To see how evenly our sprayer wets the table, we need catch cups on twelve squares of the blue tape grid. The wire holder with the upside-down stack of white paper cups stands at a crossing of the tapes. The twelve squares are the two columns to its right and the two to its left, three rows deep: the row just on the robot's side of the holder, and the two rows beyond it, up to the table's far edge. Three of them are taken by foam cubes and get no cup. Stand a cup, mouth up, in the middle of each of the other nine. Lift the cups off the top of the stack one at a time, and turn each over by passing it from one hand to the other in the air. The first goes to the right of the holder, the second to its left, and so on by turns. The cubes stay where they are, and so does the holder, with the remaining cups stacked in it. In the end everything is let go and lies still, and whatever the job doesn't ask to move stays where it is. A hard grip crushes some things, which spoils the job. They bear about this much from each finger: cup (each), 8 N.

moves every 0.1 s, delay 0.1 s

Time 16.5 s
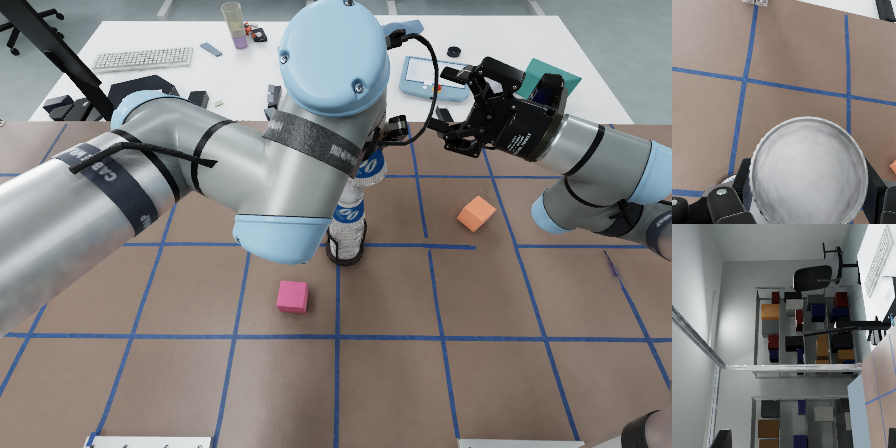C560 R537574352413500550500600500087 L516594345521580556595469509062

L527483554507489452500
L523478552507491450500
L518472547507494450500
L512468539507497450500
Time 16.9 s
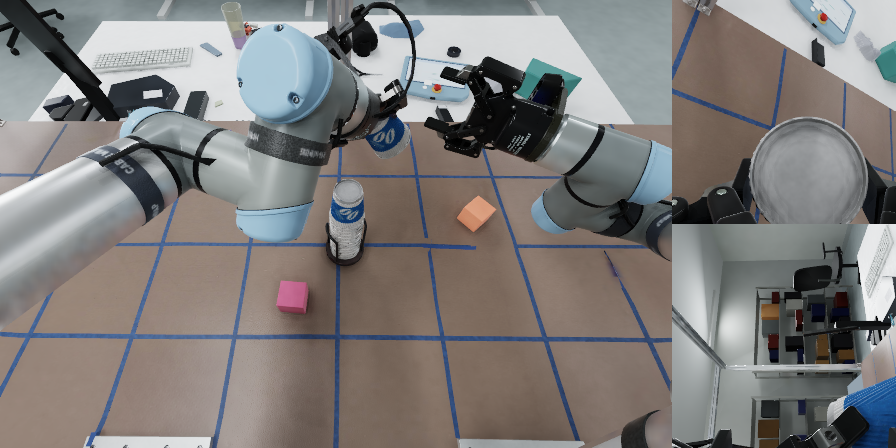C560 R537574352413500550500600500087 L522590356542566562577438514062

L506466530507501452500
L500466520507504454500
L495468510506507458500
L490472500506510462500
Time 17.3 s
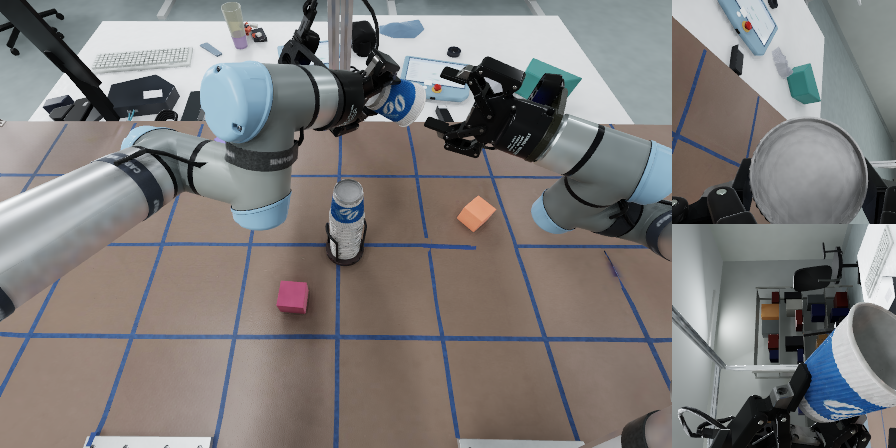C560 R537574352413500550500600500087 L525582364564540565545411511062

L487476491505511466500
L484482484505513471500
L484488479504513476500
L484493477504513480500
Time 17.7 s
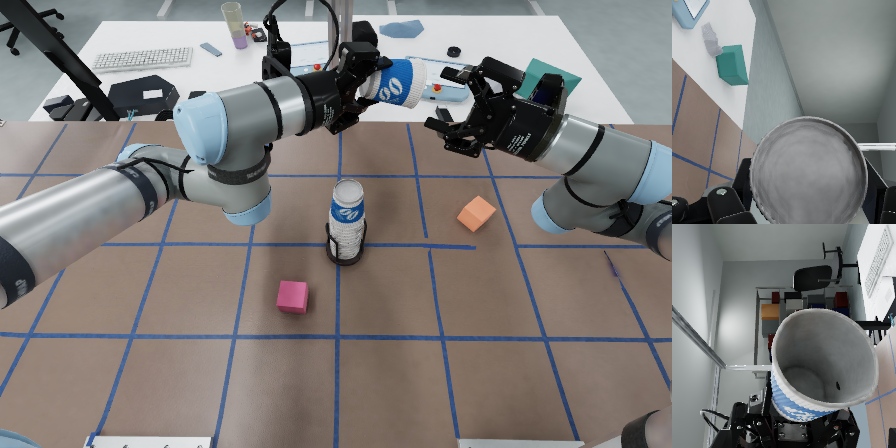C560 R537574352413500550500600500087 L522575363578516560517402504062

L485497477503511485500
L487500480502509489500
L490501485501507492500
L493502490501505495500
